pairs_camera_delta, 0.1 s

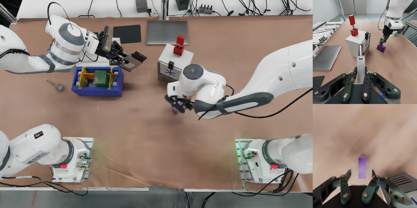R 143 -5 880, 4 31 95, -72 -65 24, 69. L -159 -235 821, 74 21 65, 1 95 -31, 25. Camera 933, -2 -31 -95

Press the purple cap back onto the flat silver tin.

R: position x=+1 y=+9 z=+21 rotation rx=-0.4 ry=-0.3 rz=+0.6 grip=-11 | L: position x=+0 y=+0 z=+0 rotation rx=+0.0 ry=+0.1 rz=+0.0 grip=-25
